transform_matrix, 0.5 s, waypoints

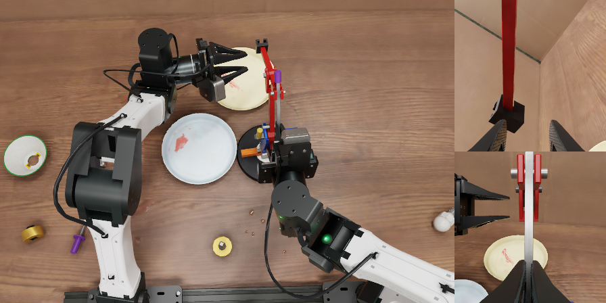R 305 -54 242, 98 8 -16, 8 -100 2, 5. L 476 10 207, 15 -99 -3, -53 -5 -85, 31. Camera 36 40 917, 32 1 -95, -2 -100 -1
right matrix: 0.158 0.080 0.984 0.305 0.030 -0.997 0.076 -0.054 0.987 0.018 -0.160 0.242; gripper: 0.005
left matrix: -0.835 -0.528 0.155 0.476 -0.149 -0.054 -0.987 0.010 0.530 -0.847 -0.033 0.207; gripper: 0.031

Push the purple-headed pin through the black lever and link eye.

right gripper: 0.000
left matrix: -0.851 -0.498 0.164 0.473 -0.151 -0.067 -0.986 0.012 0.503 -0.864 -0.019 0.224; gripper: 0.032
